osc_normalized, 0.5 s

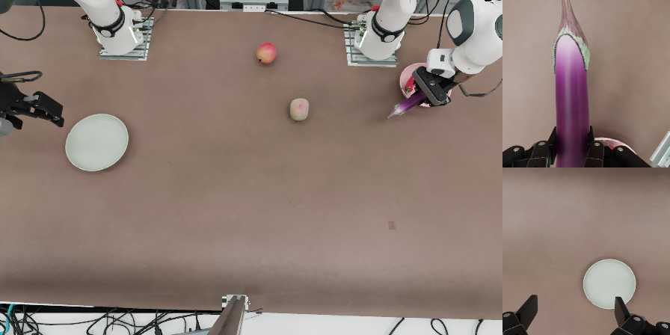R 587 -430 442, 0 3 -100, 6 -100 -3, 89. L 315 589 140, -8 -8 -99, -85 -52 11, 34. Camera 875 33 1034, -32 -1 -95, -2 100 0

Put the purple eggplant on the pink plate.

[0.000, 0.000, 0.000, 0.000, 0.000, 0.000, -0.99, -0.245, 0.339, -0.077, -0.010, 0.024, 0.154, 0.99]
